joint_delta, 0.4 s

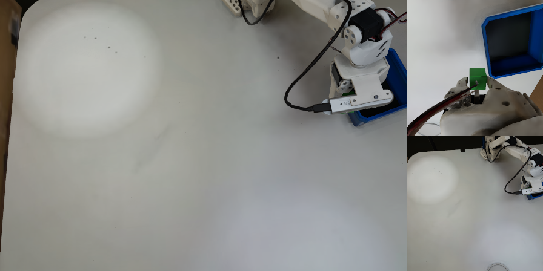R joints -26 33 -47 90 -109, 257 110 91, 24 9 -97, -6 100 8, 24. Camera 508 -116 718, -33 0 -95, 9 100 -3

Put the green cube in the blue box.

R390459506505502476
